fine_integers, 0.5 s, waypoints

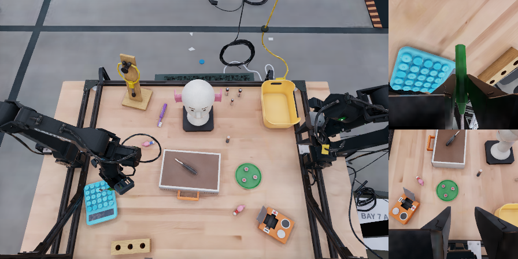R -4 -321 290, 0 54 -84, 100 -1 -1, 30. L -119 268 112, -43 3 -90, -64 -71 28, 13. Camera -308 -17 1031, 40 2 -91, 1 -100 -1
-374,-32102,28992,-19076,-18868,-5504,2974,-11860,26802,11237,27111,-11193,-6238,1265

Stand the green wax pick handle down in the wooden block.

-380,-32127,29011,-19068,-18858,-5509,2964,-27712,25528,10310,28644,-12158,-13832,0
